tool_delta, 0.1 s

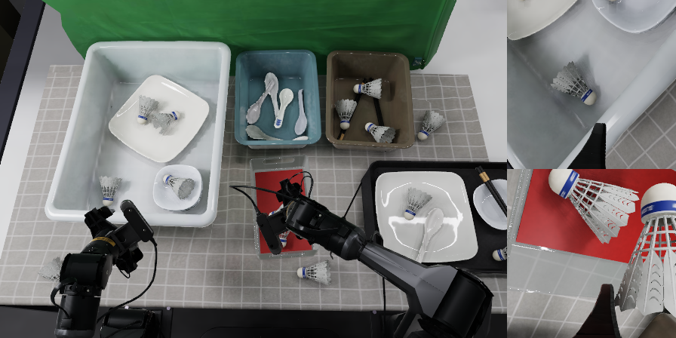R 57 868 262, -2 93 36, -42 -33 84, 62. L -319 823 208, -11 84 53, 51 50 -70, 78. Camera 1016, -4 92 39, 100 4 0

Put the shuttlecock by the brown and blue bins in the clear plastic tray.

R521484515505495471497 L454498512501486451500
